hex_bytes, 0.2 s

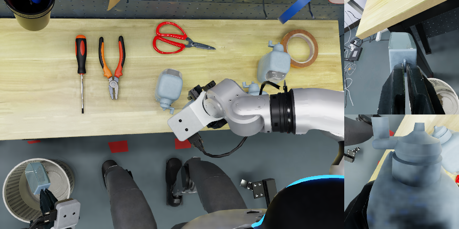R 195 722 83, 0 100 -1, -58 1 81, 60. L -138 855 -100, -43 45 79, 82 55 13, 3. Camera 876, 18 98 10, 98 -18 0

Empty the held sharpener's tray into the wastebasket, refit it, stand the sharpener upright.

800800800800800800C2780280480280B80D2CDFFF
